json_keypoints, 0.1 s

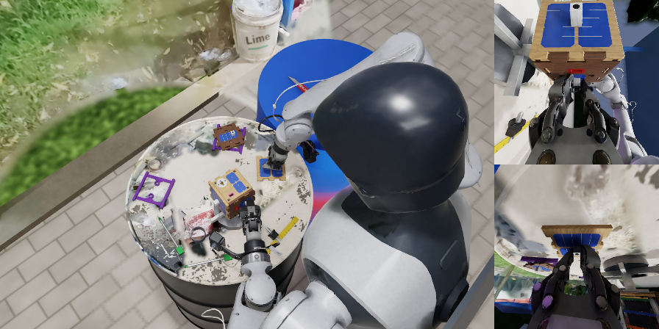R 416 -159 30, 18 18 -97, -70 71 0, 12. L 332 26 132, 77 -64 -1, 1 0 100, 12. Camera -13 398 1192, 36 -37 -86, -72 -70 0
{"right": {"points": [394.9, -179.9, 145.8, 427.7, -170.0, 29.7, 405.3, -147.4, 29.6]}, "left": {"points": [239.9, 103.1, 132.7, 332.1, 26.1, 147.9, 331.8, 26.0, 116.2]}}

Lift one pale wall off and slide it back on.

{"right": {"points": [406.4, -179.5, 182.3, 423.8, -161.1, 64.6, 411.9, -145.2, 67.0]}, "left": {"points": [239.9, 103.3, 132.6, 332.0, 26.4, 142.2, 331.9, 26.3, 122.2]}}
